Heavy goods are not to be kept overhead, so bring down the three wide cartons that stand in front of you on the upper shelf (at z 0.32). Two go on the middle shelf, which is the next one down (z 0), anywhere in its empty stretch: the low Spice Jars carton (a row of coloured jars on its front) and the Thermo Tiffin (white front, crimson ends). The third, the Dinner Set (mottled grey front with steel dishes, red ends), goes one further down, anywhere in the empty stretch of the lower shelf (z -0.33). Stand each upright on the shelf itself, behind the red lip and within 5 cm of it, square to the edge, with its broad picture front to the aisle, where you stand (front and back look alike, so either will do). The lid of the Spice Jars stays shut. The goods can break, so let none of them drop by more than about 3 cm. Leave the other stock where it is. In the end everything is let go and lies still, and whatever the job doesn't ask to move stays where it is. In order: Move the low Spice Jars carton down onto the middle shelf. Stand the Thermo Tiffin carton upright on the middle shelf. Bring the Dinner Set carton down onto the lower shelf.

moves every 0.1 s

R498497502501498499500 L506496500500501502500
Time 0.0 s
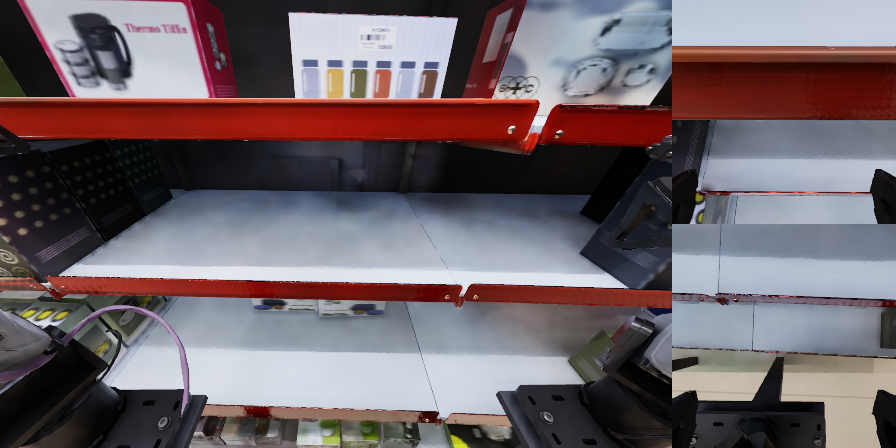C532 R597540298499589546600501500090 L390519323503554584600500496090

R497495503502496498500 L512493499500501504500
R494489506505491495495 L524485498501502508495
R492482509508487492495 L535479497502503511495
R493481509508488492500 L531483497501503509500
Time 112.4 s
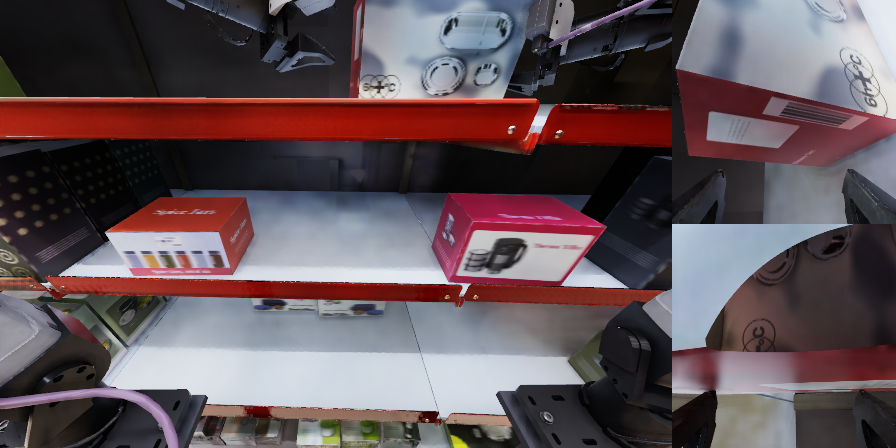C532 R576491374426521564501405532070 L502485355583522552497593465060

R502496495500497501500 L503500503
R500496496500497501500 L502499500
R499496497 L501498499
R498496497
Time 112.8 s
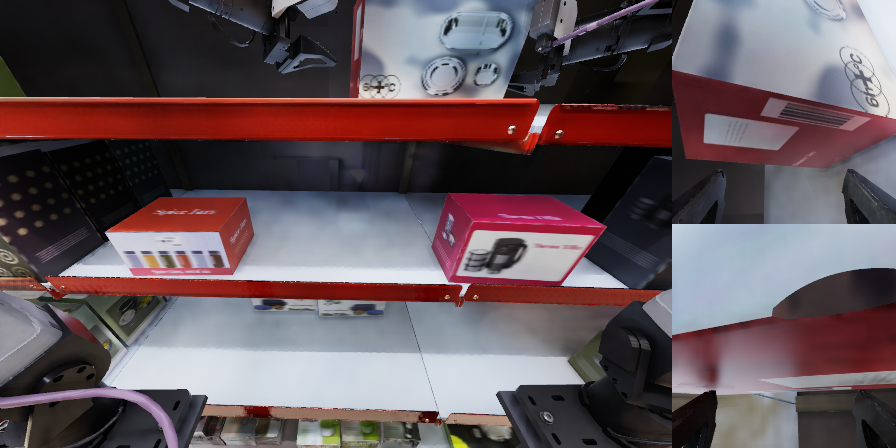C532 R577491374425521563501406533070 L503485355583523551496594465060

R498495497
R498495497
R499495498
R499497498
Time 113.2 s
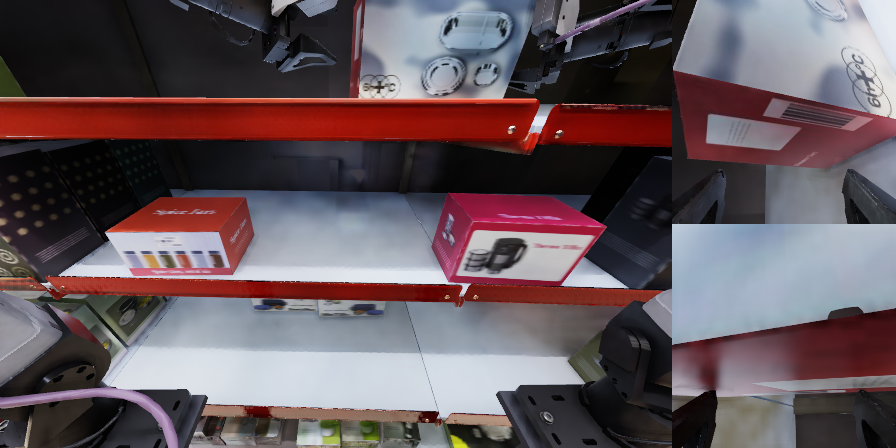C532 R576490373425521562501405533070 L503485355583522551496594465060

hold
hold
hold
hold
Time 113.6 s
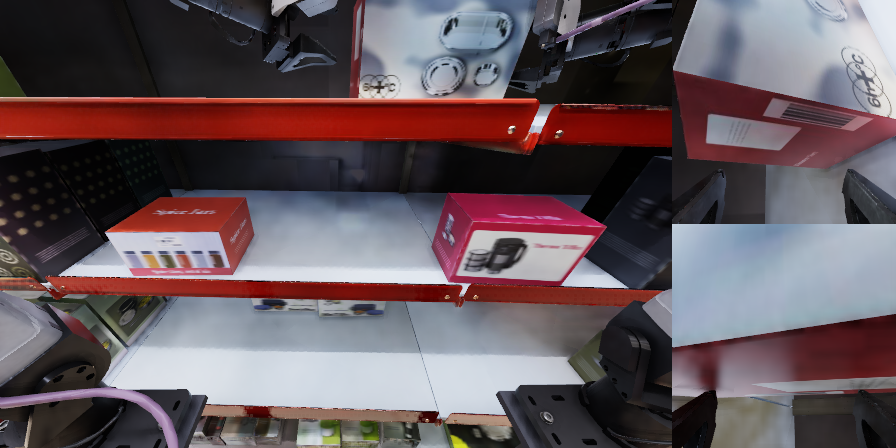C532 R576490373424521562501405532070 L503485355583522551496594465060

R499501498501499499500 L504501508499498498500
R498501496502497498500 L508503515498497495500
R498501494502496499500 L513505525500496495500
R499500493501496500500 L517507531502496496500
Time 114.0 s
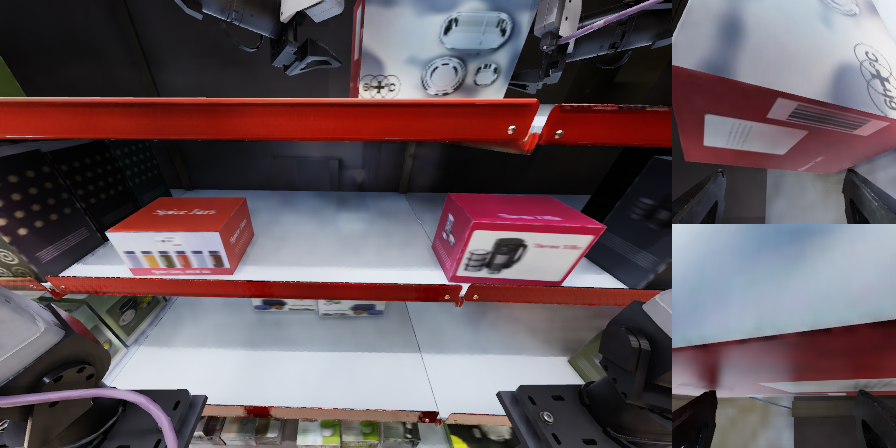C532 R576490372423521561499405531070 L505486359583520552499594465060

R497499494500496500500 L519510532503496498500
R496499496 L518509530503497498500
R493499497 L516505522502497498500
R491500496500497501500 L515501515501498498500
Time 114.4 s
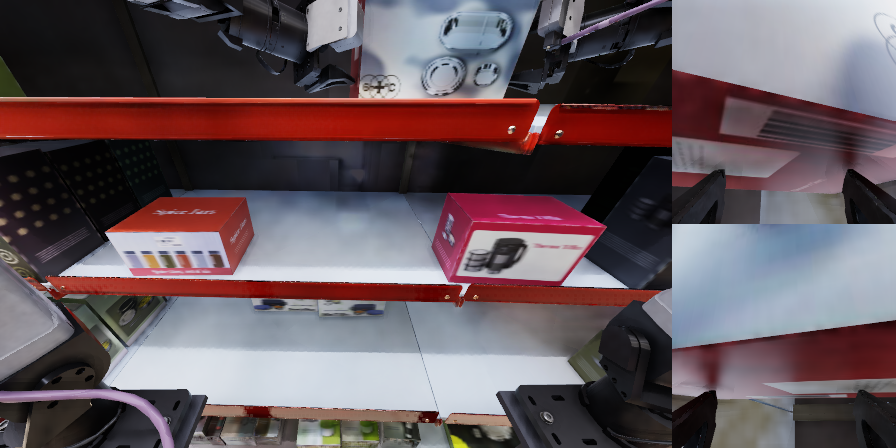C532 R576490372422521559498405532070 L512491367582520553499594466060

R484495490501493503500 L513496502501502498500
R476491484501489504500 L511492492502506497500
R468489480502488504500 L504493484502508497500
R461487477502488505500 L498494478502511497500
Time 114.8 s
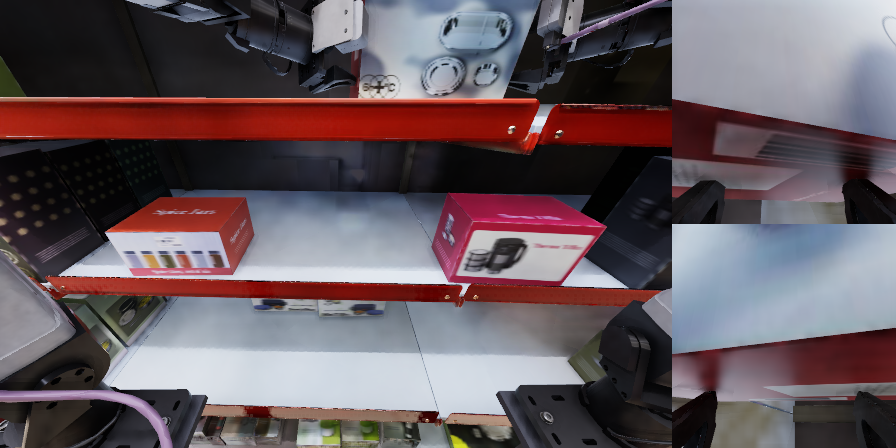C532 R576490372422521559498405532070 L512491368583520552499594466060

R451488471502489505500 L486495472502511497500
R443489466501489504500 L476497467502511498500
R439489462501490504500 L471497463502512498500
R440490461500490504500 L471497462501512498500
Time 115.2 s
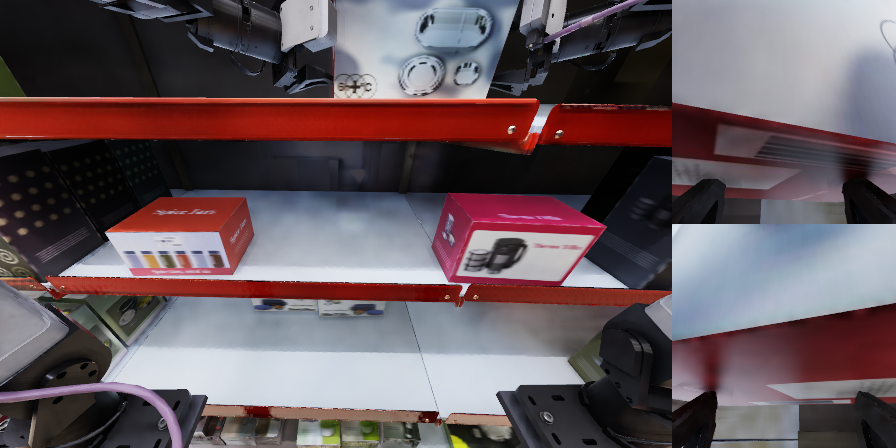C532 R564491367420521557499405532070 L501491364584519552499594467060

R442490462501491504500 L473498462501513498500
R444490463501492504500 L473500461500513499500
R445490464502492504500 L474501461500514499500
R446490464502492505500 L474502460500514498500
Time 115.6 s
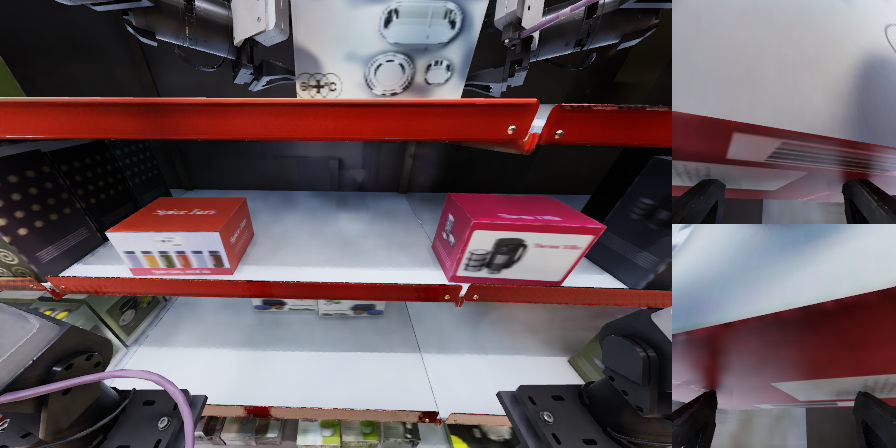C532 R551491360419521555499406534070 L487490358584518551499595468060

R449491465502491505500 L476502464499513498500
R452492466502491504500 L479501467499511498500
R465494474502492503500 L487503477498508498500
R476496480501493502500 L493505486497505499500
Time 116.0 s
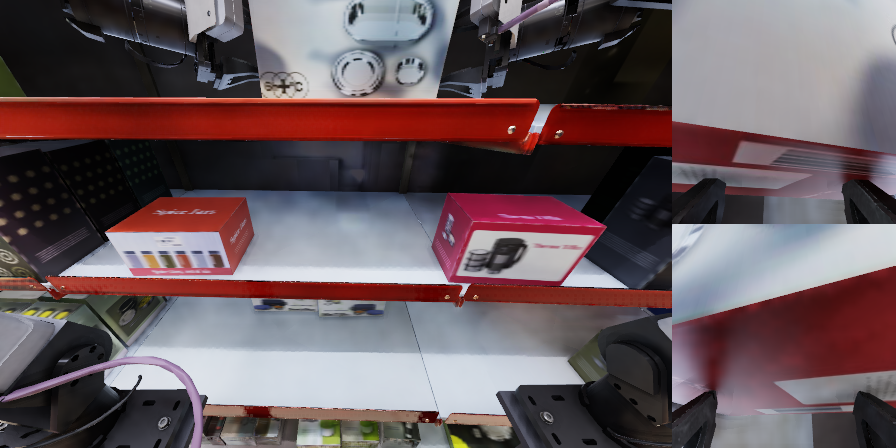C532 R541492354417521552499407536070 L477489354584517551499595469060

R488496487501495502495 L497505491496504499500
R495495491501496501495 L495506495496503499500
R500495491499494502490 L493505495494505499494
R504494491498492503492 L491503495493507498494
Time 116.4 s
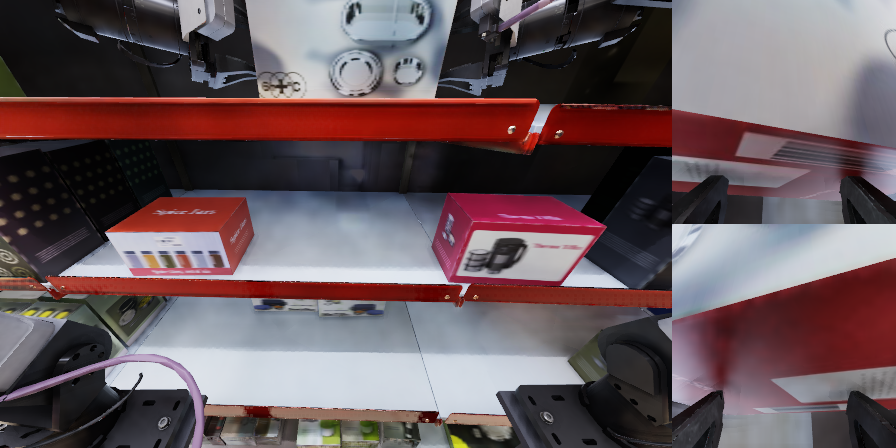C532 R541491353416520551499407536061 L476489353586517548499595468056

R504489493497490504476 L493498499493508498479
R504485498497489504480 L497494501492509497482
R503481503498490504470 L501491503492510497473
R502480505498491503480 L501491504492509496482
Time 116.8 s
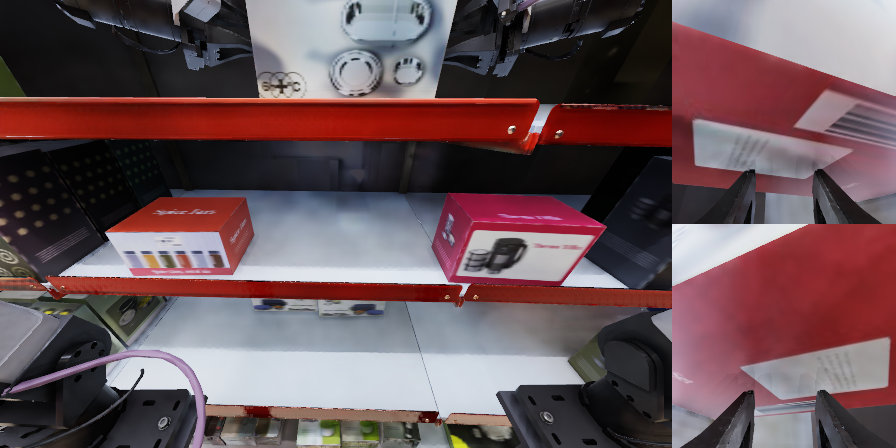C532 R542487354412519543499408539031 L475485356589516542499594466029

R499483507498494502479 L502493507493506497481
R497485509499497501489 L502495509494503498490
R496489508500499501491 L502496509495501499491
R497491508 L502497509495501499500
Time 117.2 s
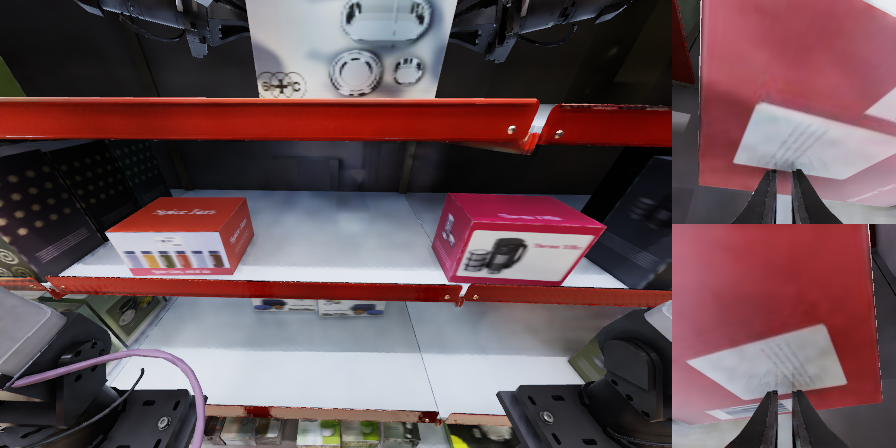C532 R542482358409517538499408540005 L475480360591515538499594466005

R498492507501501500493 L502500506495501499493
R499491506 L501501505495501499500
R499494504 L501504502494501499500
R499496502 L501505500494500499500
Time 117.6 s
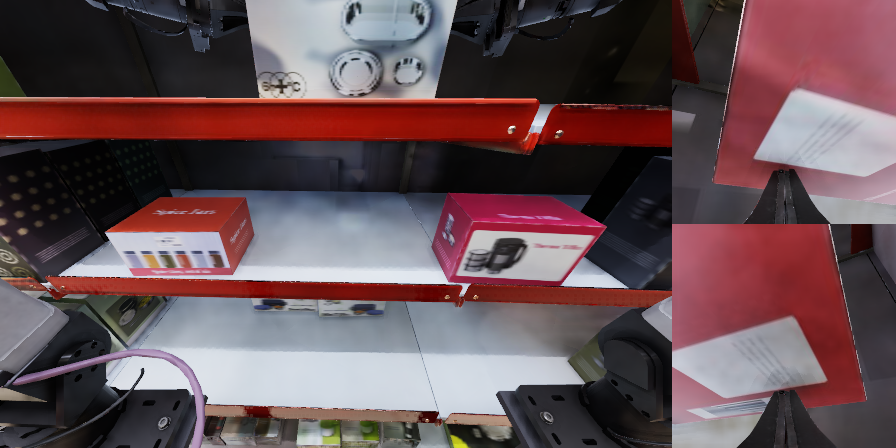C532 R542480360409517539499408539000 L475479362591514538499594467000

L501506499494500500500
L500507499494500500500
L500507499494500500500
L500507500495500500500
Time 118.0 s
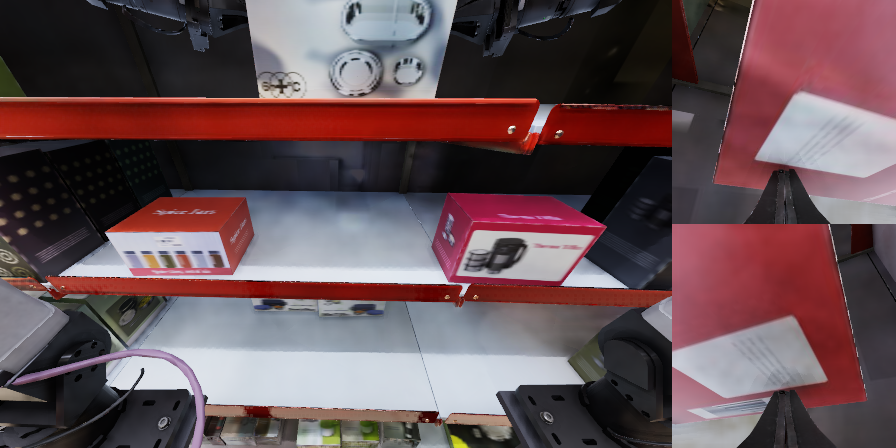C532 R542480360409517539499408539000 L475479361591515538499594466000

L500507500495500500500
L500505501497500500500
L500503500
hold
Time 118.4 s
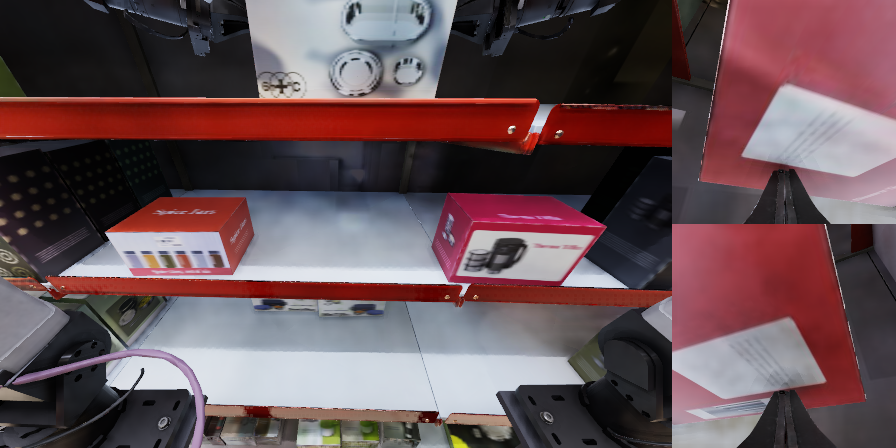C532 R542480360410517539499408539000 L475480362591516538499593463000

hold
hold
hold
hold
R494499497501498501500 L505500498500501499500
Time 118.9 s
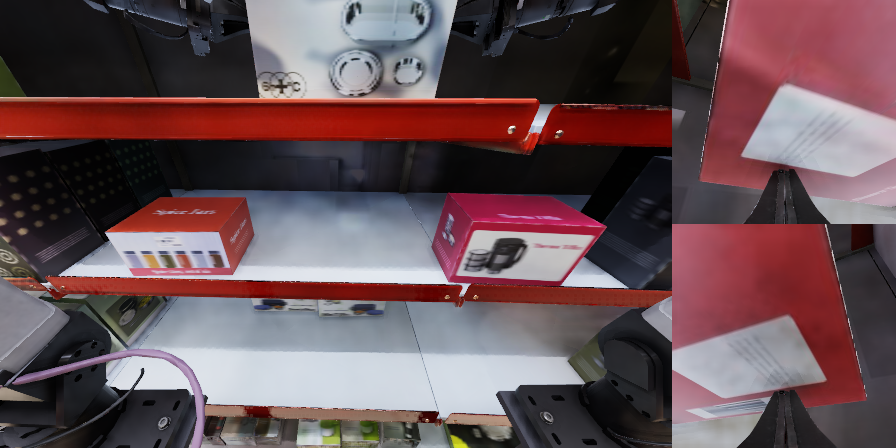C532 R541480360410517539500408540000 L475480362591516537499593462000

R487499494 L510499495499502499500
R482495487501493502500 L515496488501506498500
R481493479502490502500 L517492481502509498500
R480486472503487503500 L518485476503511497500
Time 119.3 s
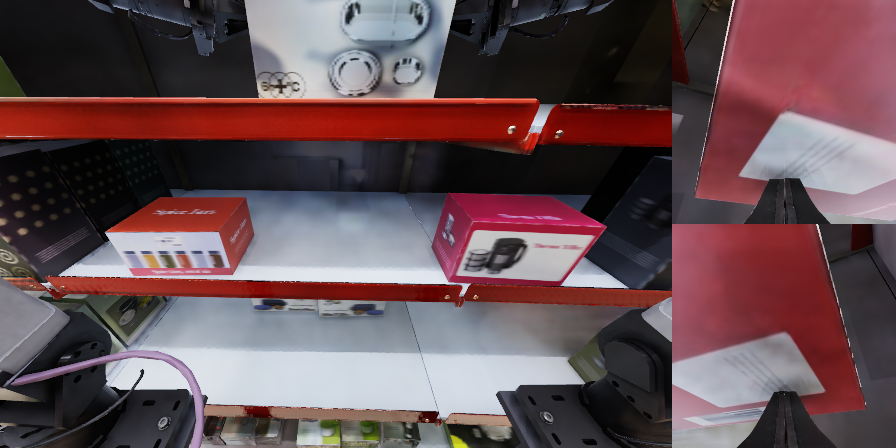C532 R540480360410517540500408540000 L477480361592516536499592461000

R478479466505485504500 L520478470505513497500
R479472462503485503500 L519471466503512497500
R480465459502485503500 L518464463502512497500
R481455455503485503500 L518455459503512497500
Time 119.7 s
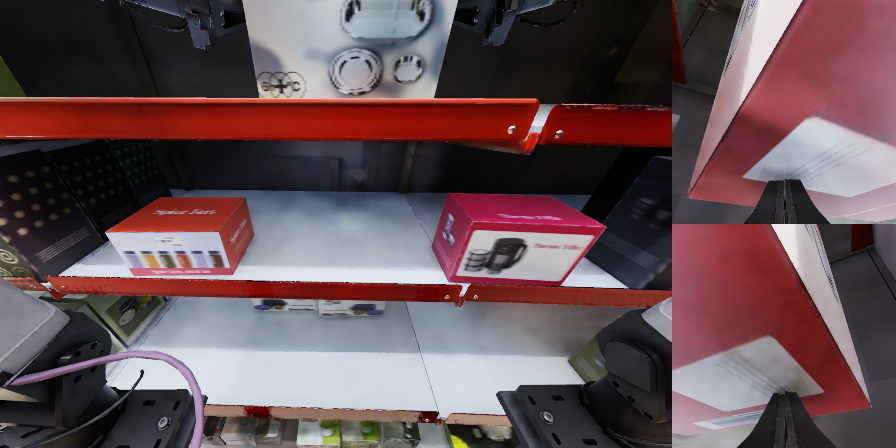C532 R540476358410518540500409541000 L477478358592518535499591458000

R481453455503485504500 L518449458505512497500
R482454450504486504500 L518446451507512496500
R484456445504486504500 L517446445508512496500
R485468441502488503500 L516458441506511497500
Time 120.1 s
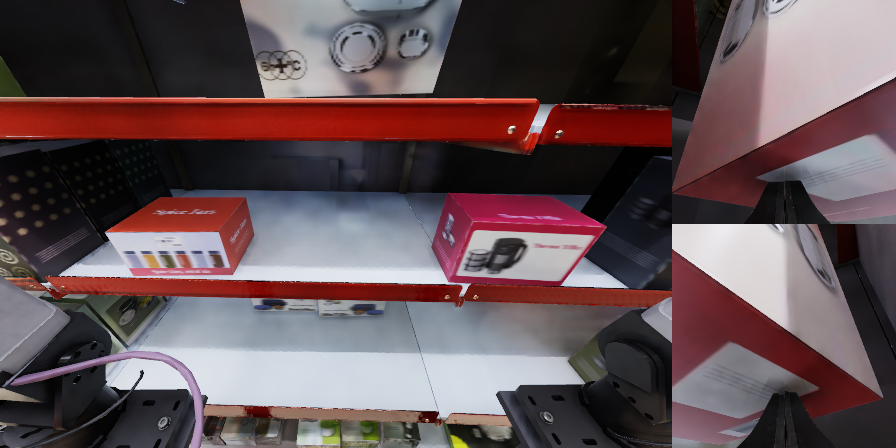C532 R539465352410517540500408539000 L477468353592518536499591458000

R486475436500488503500 L515465435505510497500
R488482430498490502500 L514473428503509497500
R490485426497491502500 L513476424501508497500
R489489439498491502500 L513480437502509497500
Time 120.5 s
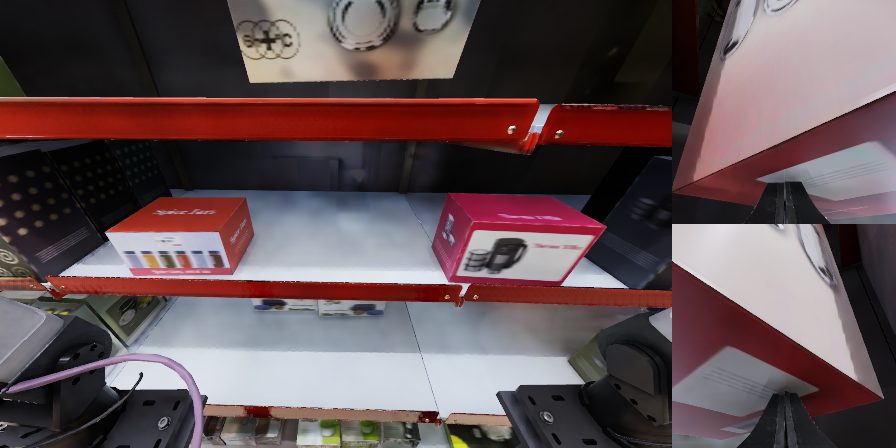C532 R539461337411520541500410543000 L477463338590520538499589455000

R490491442497492503500 L512483441501508497500
R491494446496493502500 L511486445500507497500
R491496455496493502500 L510488452500506497500
R492494452495494502500 L509486447500505497500
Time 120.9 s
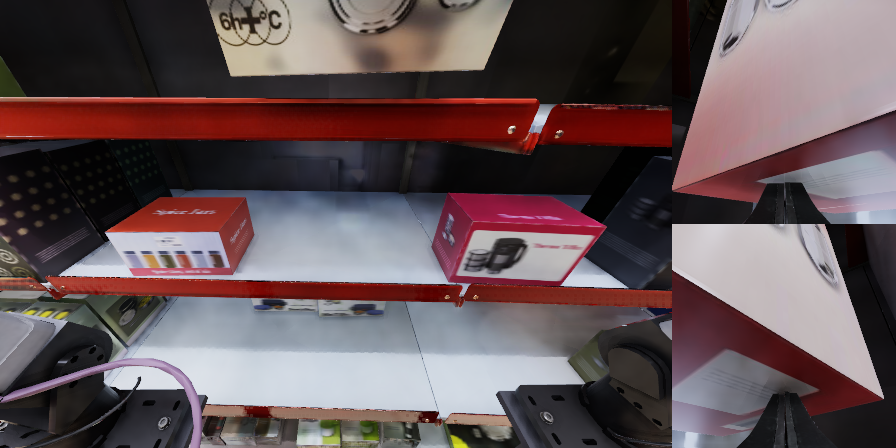C532 R539461324413523543500412548000 L477463325588524540499587450000

R493492449495496503500 L507485444499504497500
R493491459497495503500 L507484456501505497500
R492492461497497504500 L508487461500503496500
R491494466496500504500 L509488467499500496500
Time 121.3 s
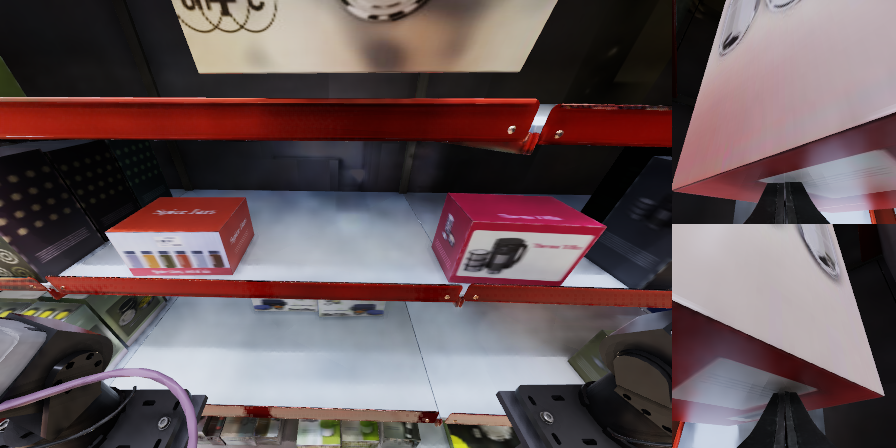C532 R539462312415528545500416554000 L477464312587528541498584445000

R487497465497498507500 L511493469500501494500
R483500466497494510500 L514496471502504491500
R482511476496492511500 L515506480501505490500
R481513486497493512500 L515508488502505488500
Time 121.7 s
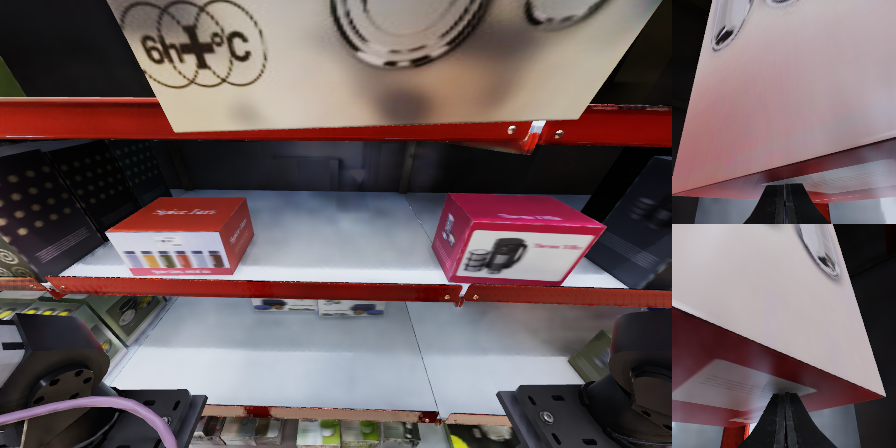C532 R540470300416534542499421561000 L477473301585536538495578437000

R481503495500494513500 L515496497505504486500
R480501496501494514500 L516492500506504485500
R480499496502494515500 L517489500507504484500
R480499494502493516500 L518488498508505483500
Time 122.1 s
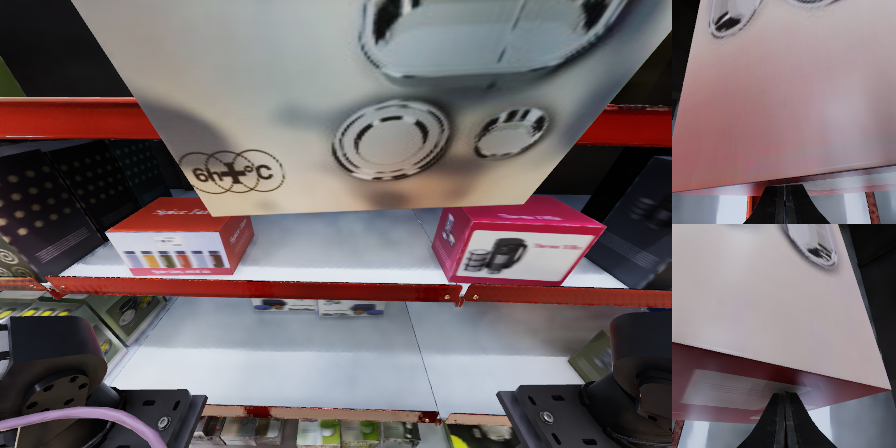C532 R539486299418541540499429570000 L477489299582544536495569427000

R480501492500491516500 L519491496507507483500
R479501492500490517500 L519491496507508482500
R479498491501489517500 L519488497507508481500
R479499490500488517500 L520489496506509481500
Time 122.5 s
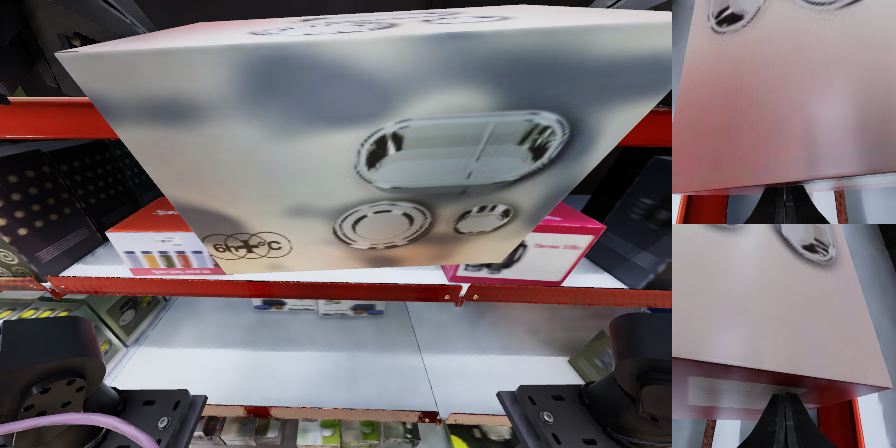C532 R539499298420546537499436577000 L477503298581549533495561421000

R479499489500487518500 L520490495506511480500
R479499489500487519500 L521490495506512480500
R479502490500486518500 L521492495505512480500
R479502491500486518500 L521491496506512480500
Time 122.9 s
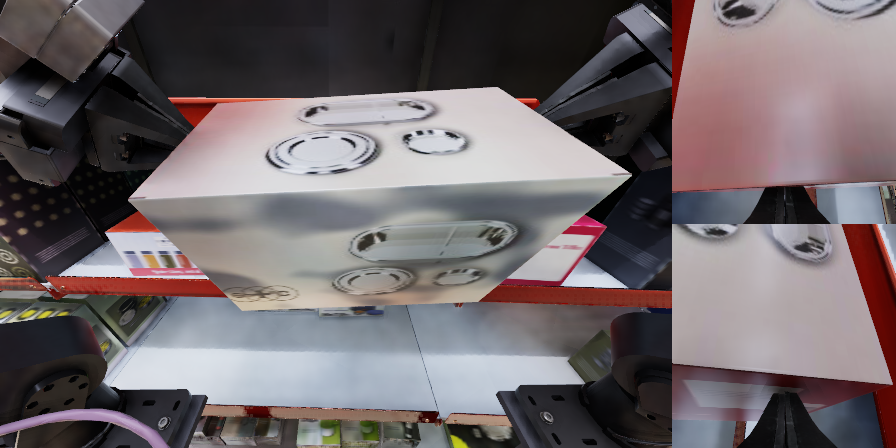C532 R539513297420550532500445584000 L476517298580553529496552415000

R479502492500487518500 L521492496506512480500
R479503492500486518500 L522493497506513480500
R479503492500486518500 L522494498505513480500
R479503493500486518500 L522495498505513480500
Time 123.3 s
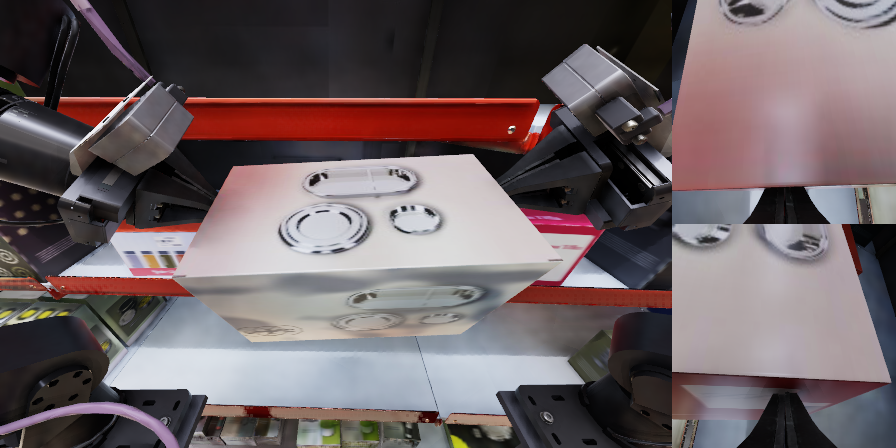C532 R539526297420554528500454589000 L476530298579556524497543410000

R479503493500486518500 L522495499505513481500
R479504494500486518500 L523495499505514481500
R478505495500486517500 L524496501505514481500
R478492494503486518500 L524485500508514480500
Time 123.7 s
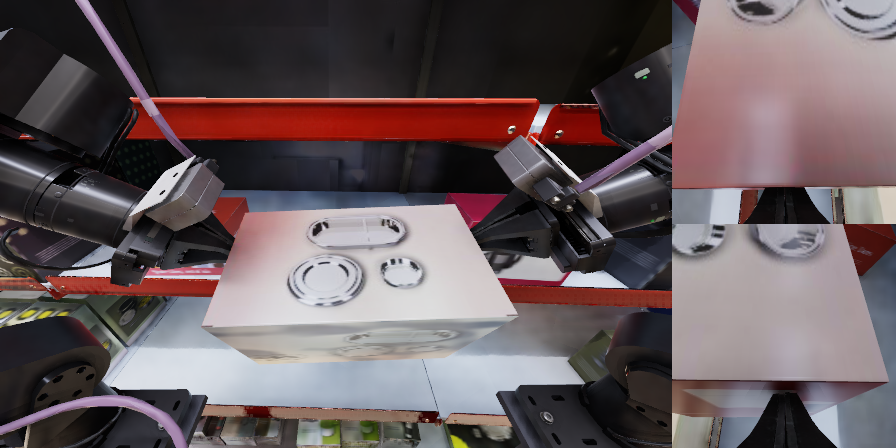C532 R539542298421558521500466594000 L476545298578560517498530405000

R478492495503486519500 L524486502508513480500
R478495497502486519500 L524488503508513480500
R478503498501486519500 L523495505506513480500
R477507499501486518500 L524500506505513480500
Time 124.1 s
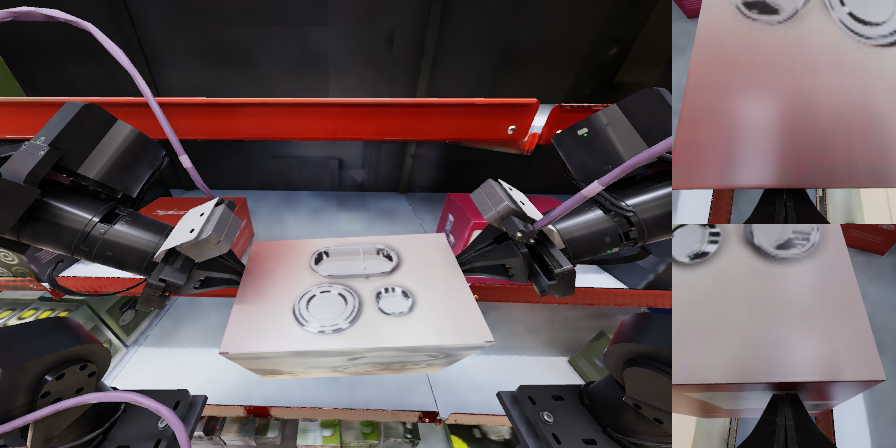C532 R539553299422560517502475597000 L476557299578562513499522402000

R477507501502486519500 L524500509507513480500
R476503503504486520500 L525498510509513479500
R476501506506486520500 L525496514511512480500
R475500508508486520500 L526496517513512480500
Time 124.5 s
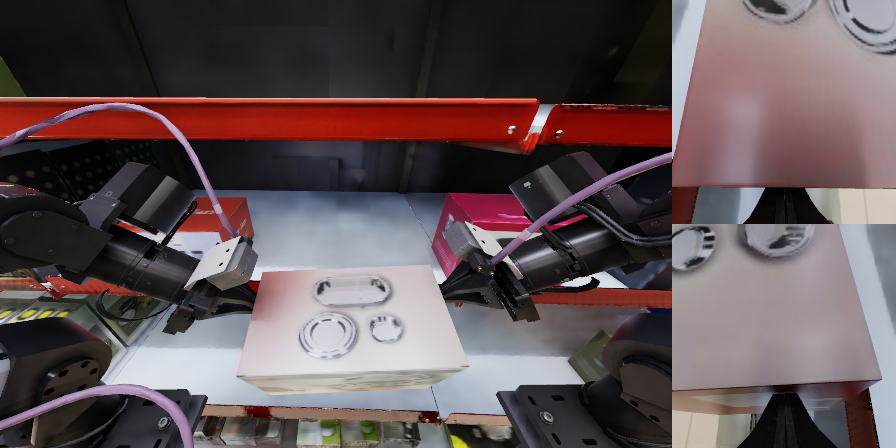C532 R539568301424563512503485599000 L476571300576564508500511401000

R474499510510487520500 L526496519514511480500
R473500512511487519500 L527496521515511481500
R472500513512487519500 L528495524517511481500
R471496515514487519500 L529492526518511481500
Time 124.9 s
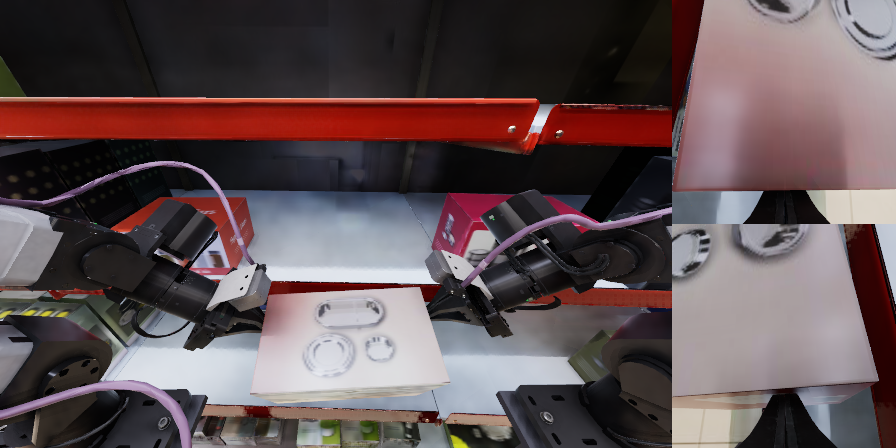C532 R539582303426567507503493600000 L476585301574567503501503400000

R470497517515488519500 L530493528520510481500
R470498519516489518500 L531494531521509482500
R470493520517489518500 L532489532523509482500
R469494521518490517500 L533490534523509483500
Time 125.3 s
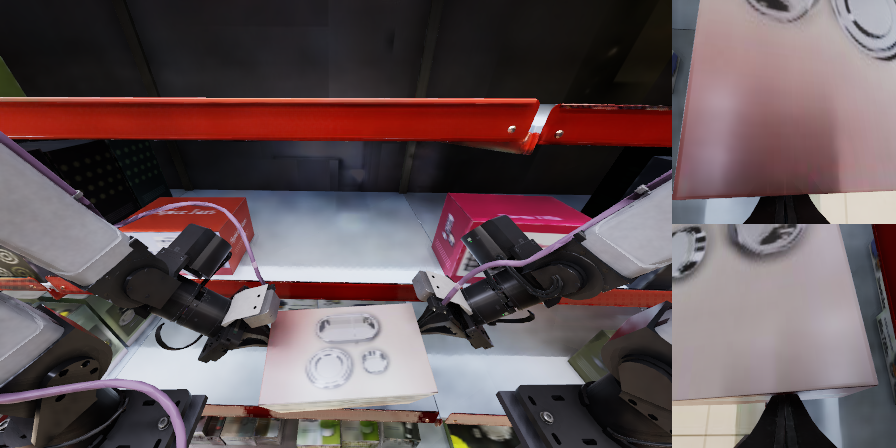C532 R539593304429570505503496600000 L476596302571570500500500400000

R467497522518491516500 L533493536523508484500
R467491518517490517500 L533488533522508483500
R468494516516491515500 L534490533522507485500
R468496517515493513500 L535492535523505487500
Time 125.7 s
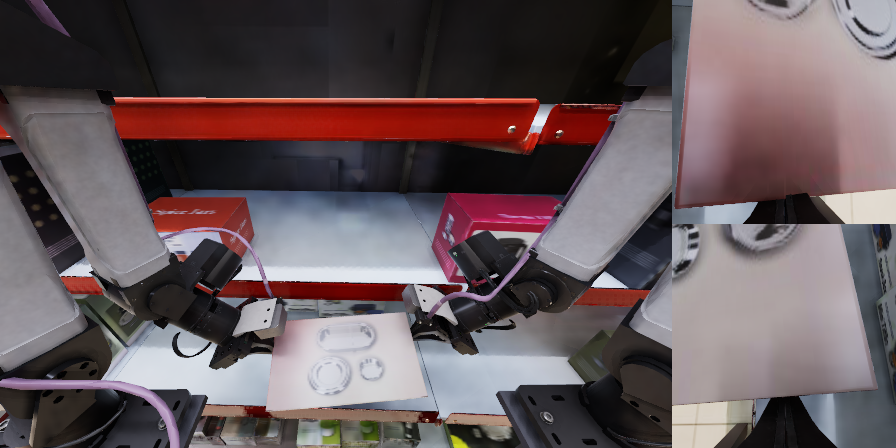C532 R539603307433574507503493600000 L476606304567575501500502400000

R468500515515494510500 L535496533522505490500
R467500513514494509500 L536496532521504491500
R466493519517496510500 L537490537523503490500
R465489524519497510500 L537487540525502490500
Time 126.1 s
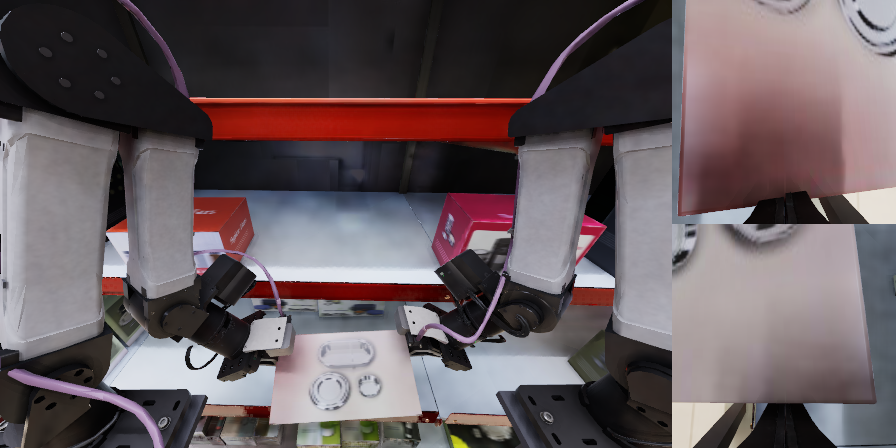C532 R539615305443582509502490600000 L476616304557582504499506400000

R463483527520496512500 L539482541526502488500
R461480529521495514500 L540479541527503486500
R460478530521495516500 L541477542526504484500
R460478529521495517500 L542475543527504482500
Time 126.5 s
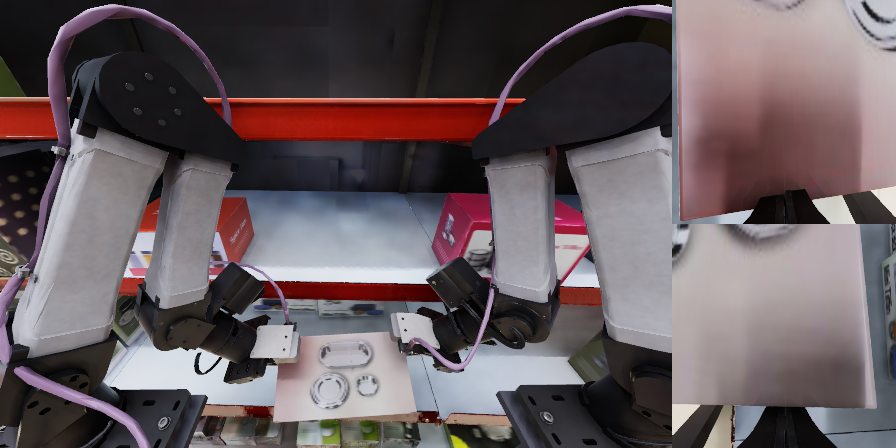C532 R539619308450585517501481598000 L476621306550586512498515401000

R460477529521495518500 L542474544527504482500
R460477530521495518500 L543474544527504482500
R459478532521496517500 L543475544527503484500
R459480533521497515500 L543476544526502485500
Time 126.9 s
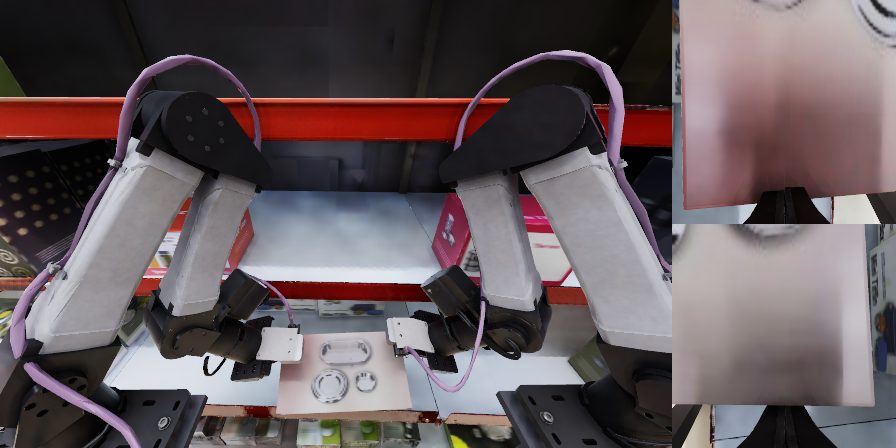C532 R540623311455586525502473596000 L476625310546586521498525403000

R459481531520497514500 L542479543525501486500
R459483530519498513500 L541482542523500487500
R459485531518499513500 L543483542523500487500
R459486531518499512500 L544483542523500487500
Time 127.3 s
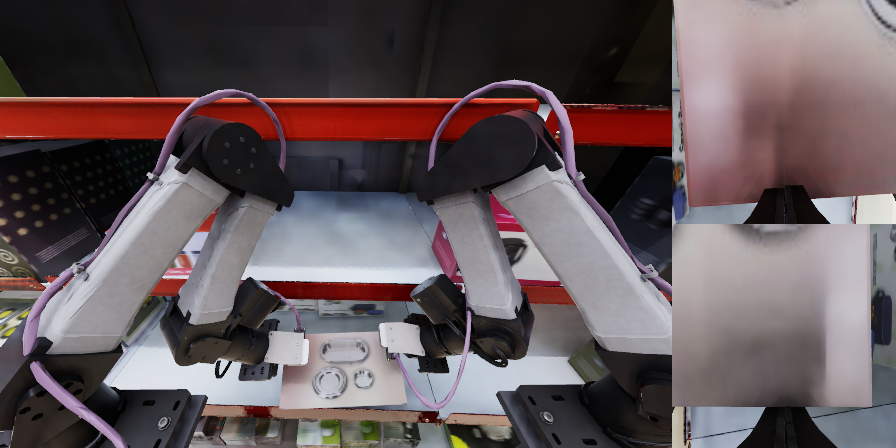C532 R540629315463587533501465594000 L475630314537588530498533406000

R459486531518499513500 L544482542523500486500
R458486531519498514500 L544482542523501486500
R462488529517498514500 L540484540522501486500
R462490527516496514500 L533490534519502489500
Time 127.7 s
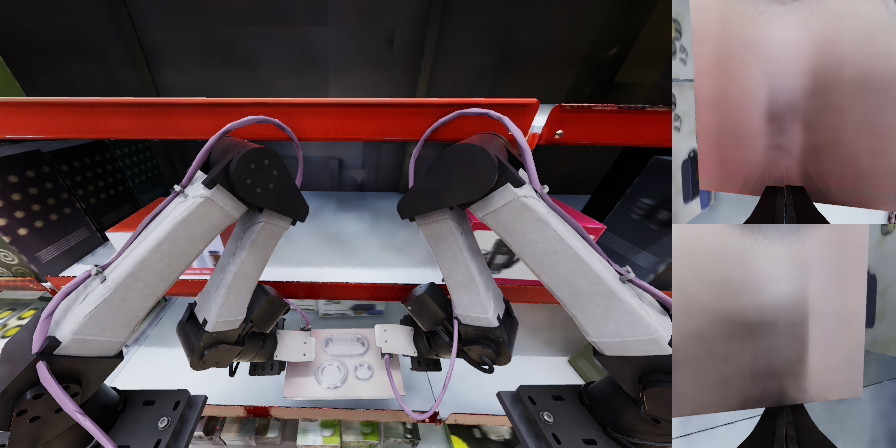C532 R541633321472585545504454589000 L476633321532585543501545411000

R467496519512494512500 L528498525514503490500
R472503510508492510500 L523504517510505493500
R479509501503491507500 L517510507505506495500
R484513493498490505500 L512513499501507498500
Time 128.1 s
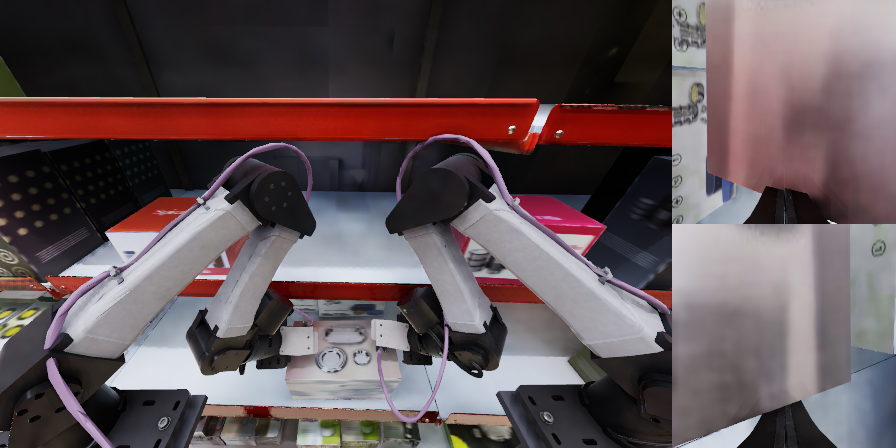C532 R541635328477579557509444582000 L476636328528580554505555416000

R487513486495489503500 L510513492498508498500
R492514480492489501500 L505512487495508500500
R496514476490489499500 L501512484494508501500
R499515474489489498500 L499511483493507502500
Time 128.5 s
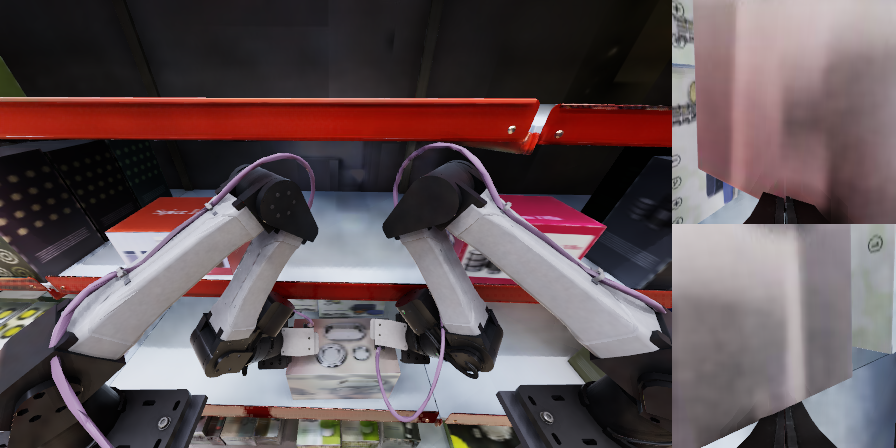C532 R541637330477578558509442581000 L476638329527579555505556417000

R502515473489490497500 L497512482493506503500
R504516472488490496500 L495512482492506504500
R503515473489490497500 L495511482493506504500
R505514475489491497500 L492511482493505504500
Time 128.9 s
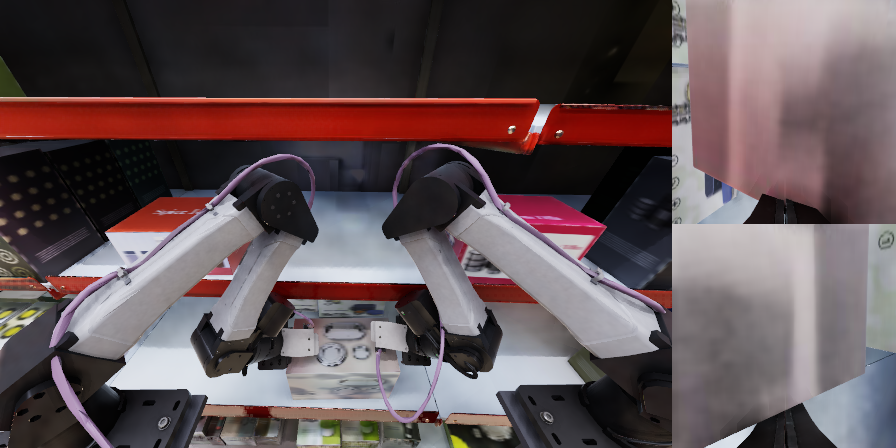C532 R542638329478580556507444583000 L475639329526580554504555417000

R507513476490492496500 L489511482492504505500
R509510480491494496500 L488510484493503505500
R510508483493496496500 L488506489496502505500
R509507485494496496500 L490504491498502505500
